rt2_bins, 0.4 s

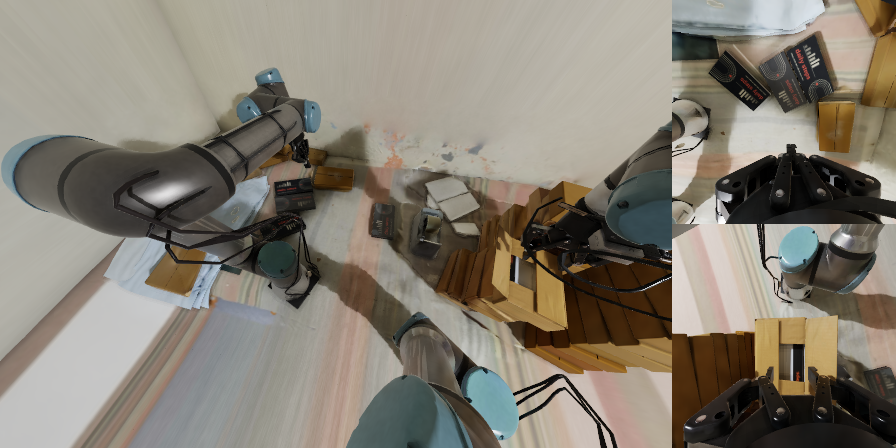R 306 -297 354, 3 -15 -99, -5 99 -16, 59. L 367 468 276, 12 -23 -97, 94 35 4, 1. Camera -124 2 760, 50 33 -80, 55 -84 0

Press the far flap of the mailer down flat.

0 127 145 133 116 127 128 111 128 128 128 128 128 128 254
